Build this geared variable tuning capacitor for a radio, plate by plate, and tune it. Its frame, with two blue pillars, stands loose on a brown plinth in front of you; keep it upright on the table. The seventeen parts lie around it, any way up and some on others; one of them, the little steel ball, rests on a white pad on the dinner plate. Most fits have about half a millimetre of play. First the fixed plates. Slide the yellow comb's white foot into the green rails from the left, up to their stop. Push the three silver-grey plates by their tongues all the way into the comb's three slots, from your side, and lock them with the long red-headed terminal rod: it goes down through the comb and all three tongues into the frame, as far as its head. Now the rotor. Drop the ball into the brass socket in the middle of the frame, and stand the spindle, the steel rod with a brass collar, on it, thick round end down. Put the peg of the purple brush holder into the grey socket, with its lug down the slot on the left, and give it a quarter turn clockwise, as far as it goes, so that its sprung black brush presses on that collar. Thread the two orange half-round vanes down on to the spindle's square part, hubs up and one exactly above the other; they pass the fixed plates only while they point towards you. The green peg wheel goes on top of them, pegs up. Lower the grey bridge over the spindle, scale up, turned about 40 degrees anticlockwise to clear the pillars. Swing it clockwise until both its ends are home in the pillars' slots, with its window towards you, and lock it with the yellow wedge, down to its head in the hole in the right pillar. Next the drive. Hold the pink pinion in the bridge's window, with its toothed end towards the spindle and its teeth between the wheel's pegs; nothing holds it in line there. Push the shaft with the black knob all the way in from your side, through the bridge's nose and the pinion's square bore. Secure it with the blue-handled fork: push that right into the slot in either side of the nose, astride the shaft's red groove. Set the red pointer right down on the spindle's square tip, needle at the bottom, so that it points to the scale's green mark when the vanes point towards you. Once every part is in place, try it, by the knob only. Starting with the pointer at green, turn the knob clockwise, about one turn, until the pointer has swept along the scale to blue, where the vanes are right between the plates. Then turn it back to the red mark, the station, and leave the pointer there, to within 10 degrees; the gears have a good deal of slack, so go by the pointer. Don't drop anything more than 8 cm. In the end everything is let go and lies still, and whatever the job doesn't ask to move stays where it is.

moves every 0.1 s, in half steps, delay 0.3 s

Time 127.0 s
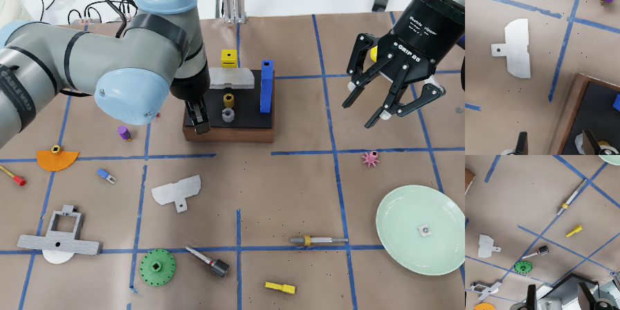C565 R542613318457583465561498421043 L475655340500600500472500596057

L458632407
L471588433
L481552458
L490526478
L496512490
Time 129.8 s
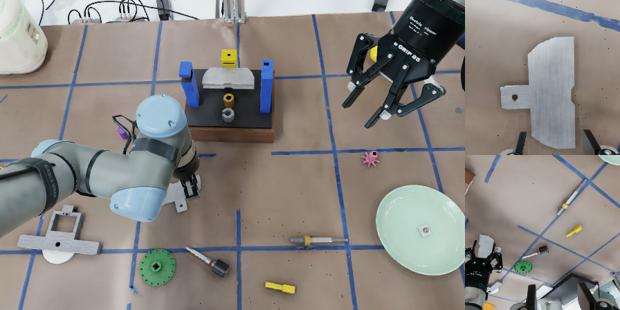C565 R542613318457583465561498421043 L466694322500600500472500596057

L500512500
L500512498
L500512498
L500510498
L500510498
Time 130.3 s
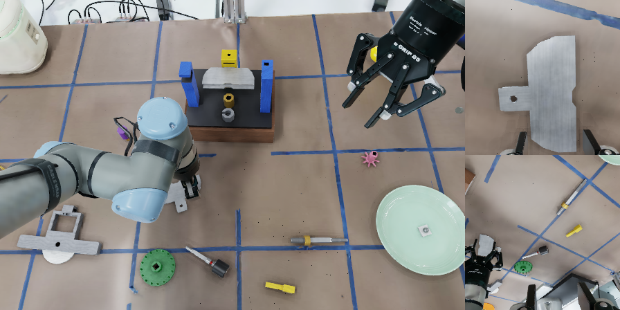C565 R542613318457583465561498421043 L466696322500600500472500596057

L500510498
L500510500
L500510500
L500510500
L500510498
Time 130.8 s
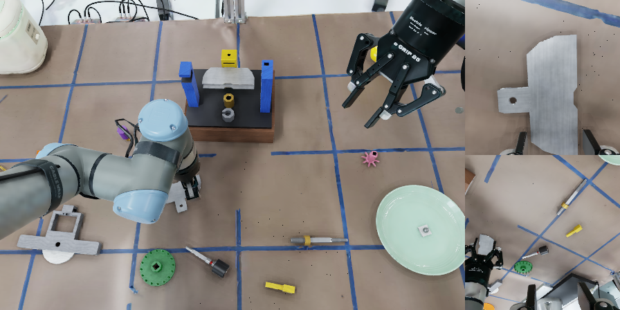C565 R542613318457583465561498421043 L466697322500600500472500596057

L500508498
L500506498
hold
hold
hold
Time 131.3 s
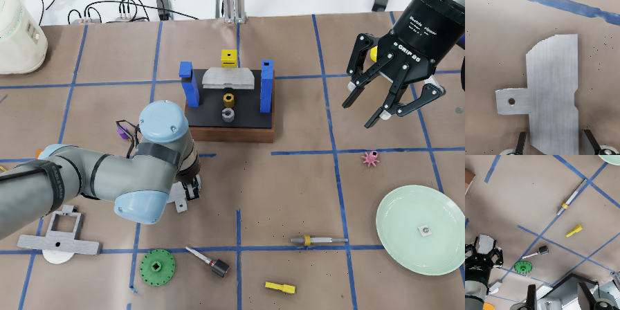C565 R542613318457583465561498421043 L466698322500600500472500596057

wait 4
L500498500500498500480
L500498500500498500480
L500498500500500500480
hold
L500500500500500500489
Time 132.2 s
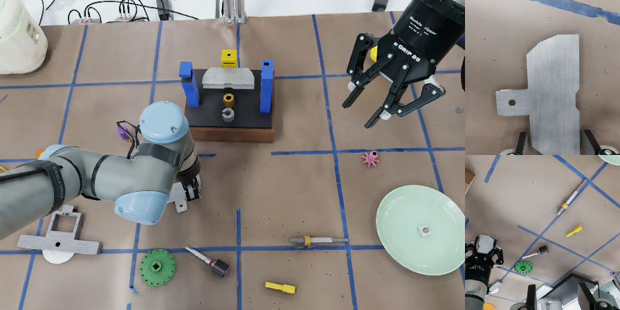C565 R542613318457583465561498421043 L465699322500600500472500596057

L500500500500500500489
L500500500500500500489
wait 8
L500488500
L500478500
L500442500
L500410502
L504380516502496500490
L509358528502490500490
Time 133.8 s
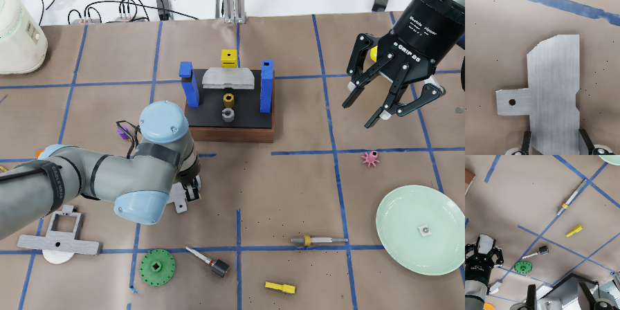C565 R542613318457583465561498421043 L465698322500600500471500596048

L517358562502476500490
L526364593500462500490
L532382611500450498490
L535396619500442498490
L530426599500436498490
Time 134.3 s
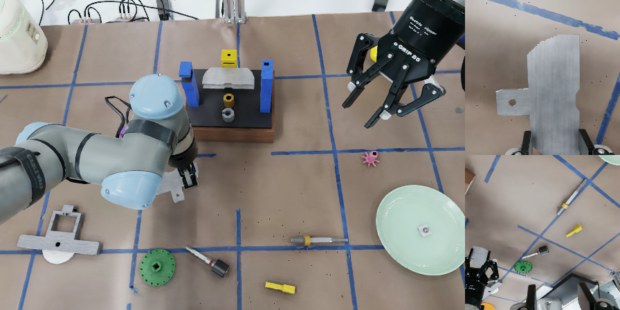C565 R542613318457583465561498421043 L466681325500600500467500594048

L524448580500434500490
L517468560500432500490
L513482546500432500490
L511488536500432500490
L509492532500434500490
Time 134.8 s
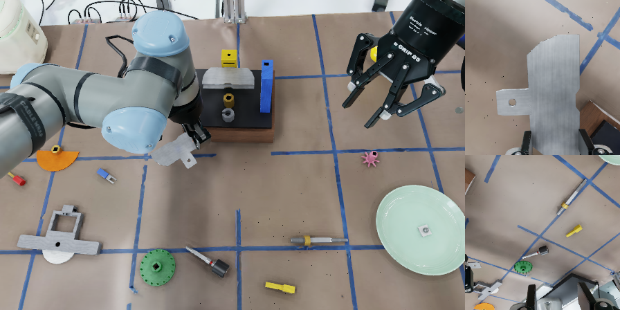C565 R542613318457583465561498421043 L471667340500600500440500580048

L509494530500434500490
L509494530500434500490
L509494530500432500490
L509494530500432500490
L509494528500432500490
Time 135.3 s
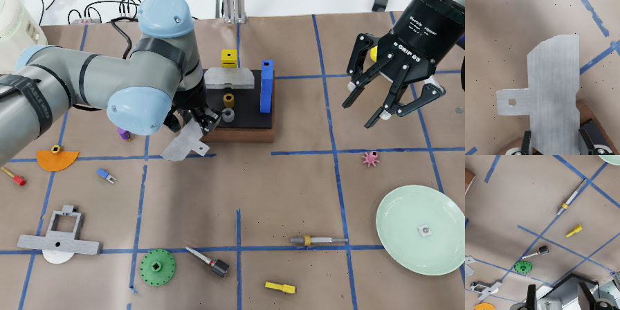C565 R542613318457583465561498421043 L472665346500600500416500555048

L509494528500432500490
L509494528500432500490
L509494528500434500490
L509494530500434500490
L509494530500434500490
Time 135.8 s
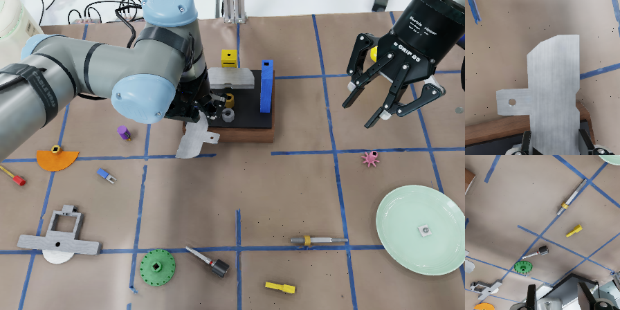C565 R542613318457583465561498421043 L473664350500600500402500522048

L509496530500432498490
L509496530500432498490
L509496528500432498490
L507494528500432500490
L507494530500432500490
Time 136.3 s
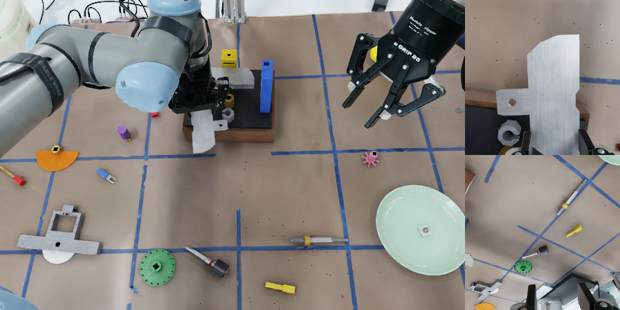C565 R542613318457583465561498421043 L475664354500600500401500487048

L507494530500432500490
L507494530500432500490
L509494530500434500490
L509494528500434500490
L509496528500434500490
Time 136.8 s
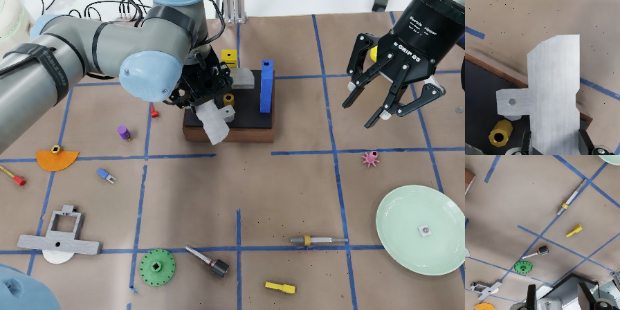C565 R542613318457583465561498421043 L476663358501600500412500453048

L506496522500450498490
L506496522500450498490
L506496520500454498490
L504496518500458500490
L504496518500458500490
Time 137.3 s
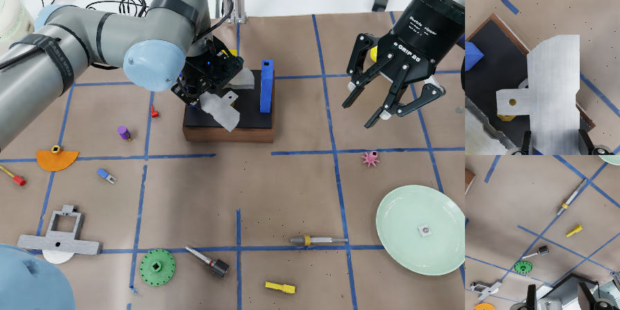C565 R542613318457583465561498421043 L477662362501600500432500426048

L504498518500460500490
L504498518500460500490
L504498516500468500490
L504498514500470500490
L504498514500472500490
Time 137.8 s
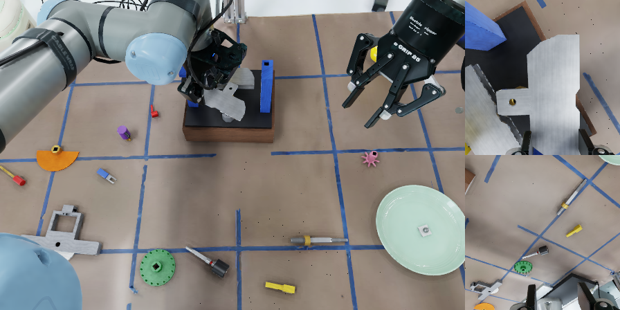C565 R542613318457583465561498421043 L478662364501600500451500413048

L504498512500472500490
L504498512500474500490
L504498512500476500490
L502498510500480500490
L502498510500482500490
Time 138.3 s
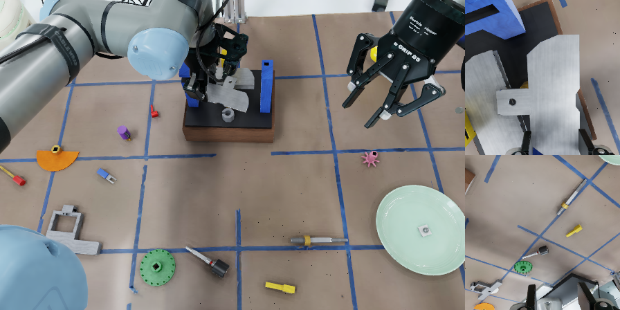C565 R542613318457583465561498421043 L478662366501600500466500406048

L502498508500482500490
L502498510500482500490
L502498510500482500490
L504498510500480498490
L504498510500480498490
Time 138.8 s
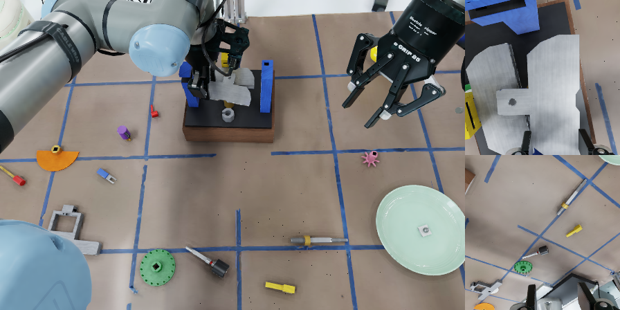C565 R542613318457583465561498421043 L478661368501600500476500403048

L504498508500482498490
L502498508500482500490
L502498510500482500490
L500498508500484500490
L500498508500488500490
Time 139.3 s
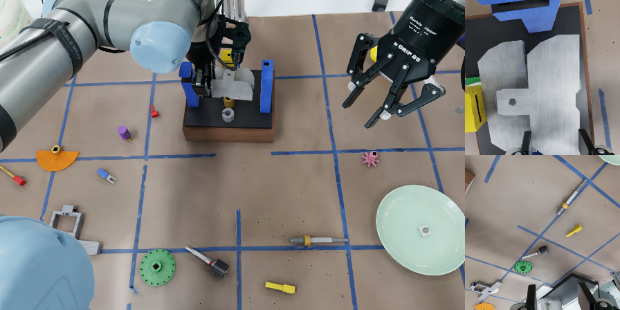C565 R542613318457583465561498421043 L479661369501600500486500401048

L500500506500492500490
hold
hold
hold
hold
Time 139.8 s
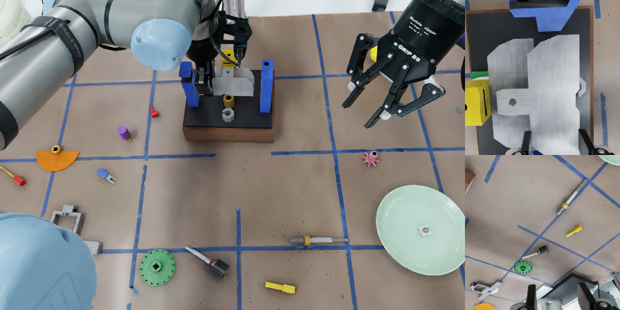C565 R542613318457583465561498421043 L479661370501600500493500400048

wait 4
L500500502
L500500504
L500500508
L502500508
L502500508
L502500508
L500500506
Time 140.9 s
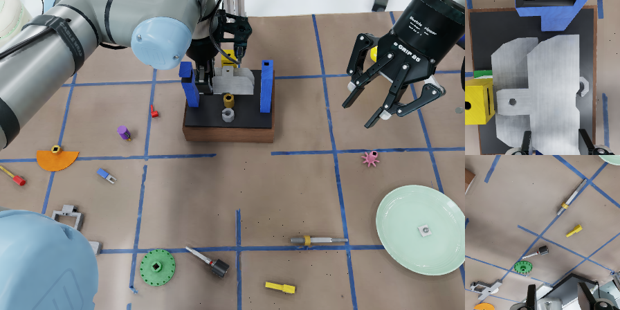C565 R542613318457583465561498421043 L479661371501600500494500400048

L500500506
L500500508
L500500508
L500500508
L500500506
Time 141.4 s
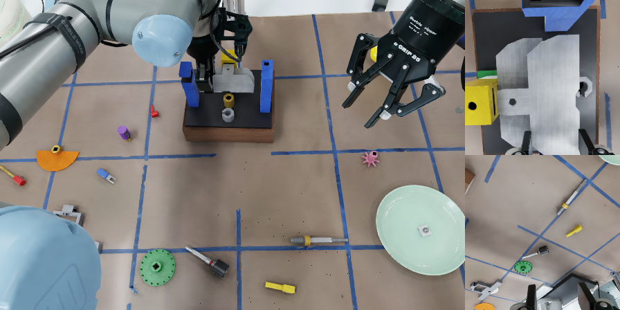C565 R542613318457583465561498421043 L479661372501600500494500400048

L500500506
L500500506
L500500508
L500500508
L500500506
